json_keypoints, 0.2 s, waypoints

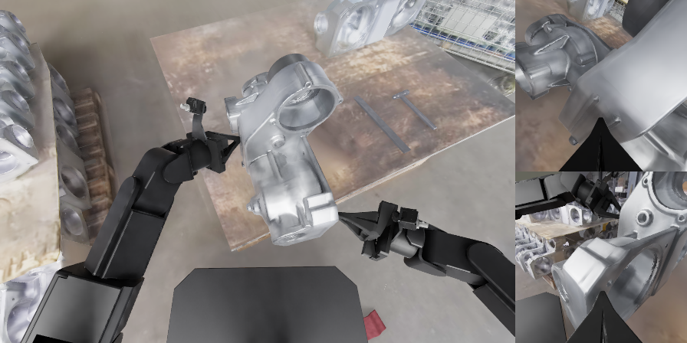R 358 -143 144, 44 89 -10, 90 -43 2, 0. L 524 69 177, 61 -68 -40, -54 -73 42, 0. Base. Camera 219 23 595, 48 0 -88, -1 -100 0
{"right": {"points": [305.6, -250.4, 156.1, 348.8, -138.7, 143.7, 366.8, -147.4, 144.2]}, "left": {"points": [451.1, 151.4, 225.2, 518.9, 62.1, 181.1, 529.7, 76.7, 172.7]}, "base": [0.0, 0.0, 0.000]}

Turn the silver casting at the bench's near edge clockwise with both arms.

{"right": {"points": [305.2, -249.2, 155.8, 348.6, -137.4, 145.3, 366.6, -146.1, 145.7]}, "left": {"points": [451.0, 150.2, 226.0, 519.7, 60.8, 183.6, 530.7, 75.4, 175.6]}, "base": [0.0, -0.1, 0.000]}
